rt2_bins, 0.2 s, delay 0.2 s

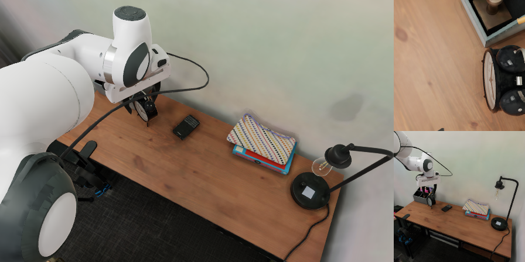R 622 150 177, -11 6 -99, 88 -45 -12, 78. Camera 267 -212 929, 41 19 -89, 43 -90 0

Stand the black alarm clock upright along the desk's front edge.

0 132 125 128 128 129 133 0
